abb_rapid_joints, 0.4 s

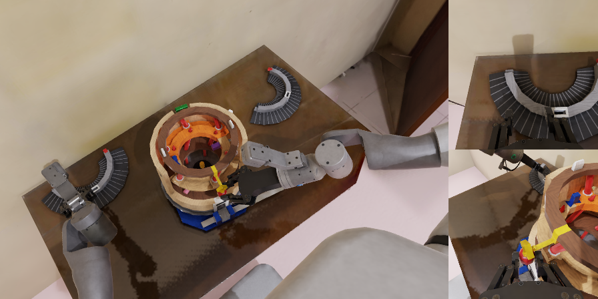R joints -4 80 -37 -125 52 5 8, 338 -132 199, 51 70 -50, 81 -59 -1, 22. L joints -32 13 37 -66 -51 34 38, 628 159 70, 74 8 -67, 6 -100 -5, 47. Camera 130 48 901, 37 -31 -88, -65 -76 0
T_ROB_R: MoveAbsJ [-3.7,80.4,-36.6,-125.2,52.2,5.1,7.7], vmax, fine, tool0;
T_ROB_R: g_MoveTo 21.8;
T_ROB_L: MoveAbsJ [-32.3,12.8,36.6,-65.7,-50.7,34.0,38.5], vmax, fine, tool0;
T_ROB_L: g_MoveTo 46.5;

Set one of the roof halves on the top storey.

T_ROB_R: MoveAbsJ [-3.7,80.4,-36.6,-125.0,52.1,5.1,7.8], vmax, fine, tool0;
T_ROB_R: g_MoveTo 7.0;
T_ROB_L: MoveAbsJ [-39.8,8.3,32.2,-51.6,-54.0,34.7,38.1], vmax, fine, tool0;
